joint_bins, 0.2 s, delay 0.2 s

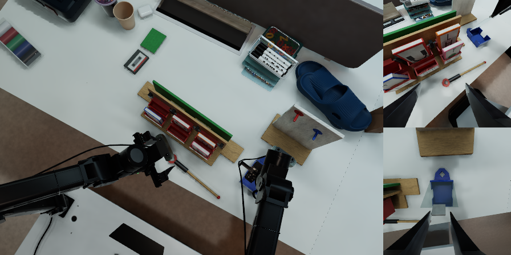R joints 11 106 96 -69 5 19, 390 -243 131, 19 -4 -98, -16 -99 1, 35. L joints -41 79 56 -20 -4 -1, 309 54 142, 57 -42 -71, -60 -80 0, 84. Camera 248 -73 1126, 17 10 -98, 48 -87 0

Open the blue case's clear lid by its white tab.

134 106 93 168 141 128 103 128 128 128 128 128 128 248
